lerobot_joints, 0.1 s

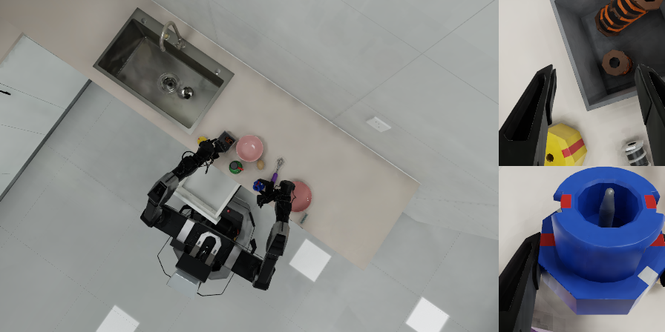R joints 18 141 -104 31 49 -107, 434 -85 63, 4 80 -60, 73 39 57, 58. L joints -17 126 -94 14 5 26, 519 219 113, 67 -9 -73, -49 -80 -35, 42. Camera 422 -28 1478, 5 3 -100, 49 -87 0
{"right_j1.pos": 17.6, "right_j2.pos": 140.8, "right_j3.pos": -103.9, "right_j4.pos": 31.4, "right_j5.pos": 49.1, "right_j6.pos": -106.7, "right_grip.pos": 62, "left_j1.pos": -16.9, "left_j2.pos": 126.2, "left_j3.pos": -94.2, "left_j4.pos": 13.9, "left_j5.pos": 5.3, "left_j6.pos": 26.5, "left_grip.pos": 45}

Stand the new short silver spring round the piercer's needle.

{"right_j1.pos": 17.6, "right_j2.pos": 140.8, "right_j3.pos": -103.9, "right_j4.pos": 31.4, "right_j5.pos": 49.1, "right_j6.pos": -106.7, "right_grip.pos": 19, "left_j1.pos": -15.5, "left_j2.pos": 118.4, "left_j3.pos": -71.6, "left_j4.pos": -5.7, "left_j5.pos": 3.5, "left_j6.pos": 16.1, "left_grip.pos": 46}
